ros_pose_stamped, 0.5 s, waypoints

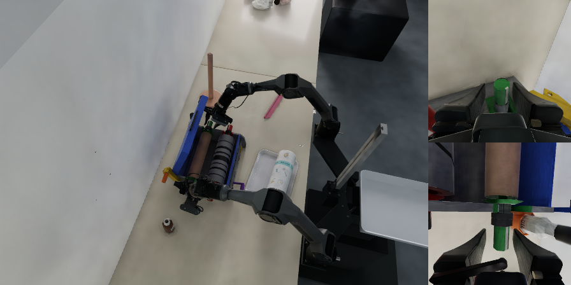R 545 -185 68, 37 27 -89, 92 1 39, 43. L 544 180 67, 37 -26 -89, 92 0 38, 44. Camera 316 639 1234, 13 -52 -84, -97 -25 0
right_pose: {position: {x: 0.5447, y: -0.1847, z: 0.0678}, orientation: {x: 0.665, y: 0.709, z: 0.231, w: 0.044}}
right_gripper: {position: 0.0430}
left_pose: {position: {x: 0.5437, y: 0.1802, z: 0.0666}, orientation: {x: 0.705, y: 0.670, z: 0.047, w: 0.228}}
left_gripper: {position: 0.0439}

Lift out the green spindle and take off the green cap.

right_pose: {position: {x: 0.5493, y: -0.1825, z: 0.0695}, orientation: {x: 0.663, y: 0.708, z: 0.239, w: 0.050}}
right_gripper: {position: 0.0000}
left_pose: {position: {x: 0.5485, y: 0.1795, z: 0.0676}, orientation: {x: 0.701, y: 0.671, z: 0.055, w: 0.235}}
left_gripper: {position: 0.0000}
